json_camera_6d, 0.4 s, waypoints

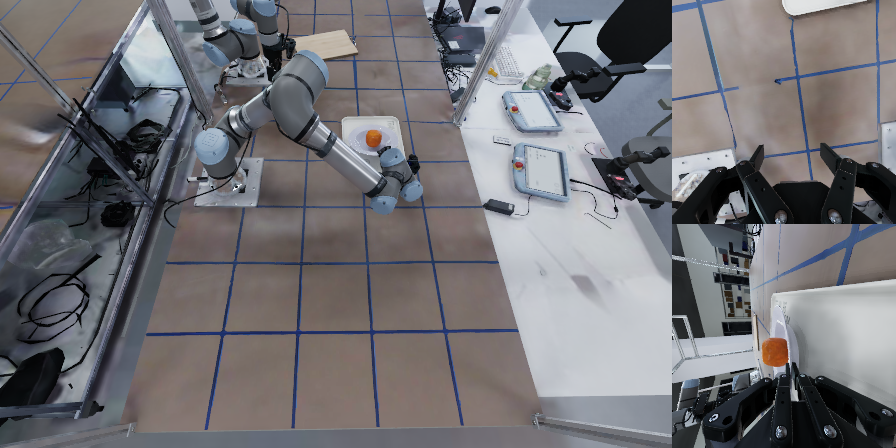R 188 -299 1248, -25 -60 76, 8 77 63, 4. L -255 -625 1285, -2 48 87, -13 87 -48, 81. Camera 1005, 2 -48 -88
{"right": {"position": [0.188, -0.299, 1.248], "rotation": [0.966, -0.215, 0.144, 0.077, 0.770, 0.633], "gripper": 0.004}, "left": {"position": [-0.255, -0.625, 1.285], "rotation": [0.991, 0.124, -0.050, -0.133, 0.866, -0.483], "gripper": 0.081}}

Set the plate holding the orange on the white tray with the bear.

{"right": {"position": [0.187, -0.300, 1.248], "rotation": [0.966, -0.216, 0.144, 0.078, 0.771, 0.632], "gripper": 0.044}, "left": {"position": [-0.255, -0.625, 1.285], "rotation": [0.991, 0.124, -0.050, -0.132, 0.866, -0.483], "gripper": 0.081}}
